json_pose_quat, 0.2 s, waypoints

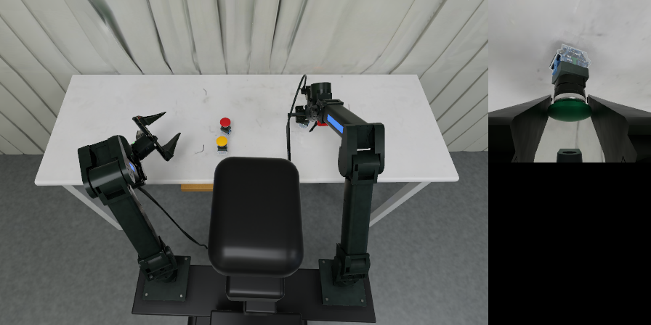R 572 -193 90, 56 6 -83, -10 99 1, 39. L 430 278 200, 77 -64 1, -37 -45 -81, 83. Camera -125 40 974, 48 0 -88, 2 -100 2
{"right": {"position": [0.572, -0.193, 0.090], "rotation": [0.295, -0.047, 0.954, 0.019], "gripper": 0.039}, "left": {"position": [0.430, 0.278, 0.200], "rotation": [0.090, -0.480, 0.516, -0.704], "gripper": 0.083}}

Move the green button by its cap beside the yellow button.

{"right": {"position": [0.571, -0.193, 0.099], "rotation": [0.294, -0.048, 0.954, 0.019], "gripper": 0.000}, "left": {"position": [0.431, 0.278, 0.200], "rotation": [0.090, -0.482, 0.515, -0.703], "gripper": 0.084}}
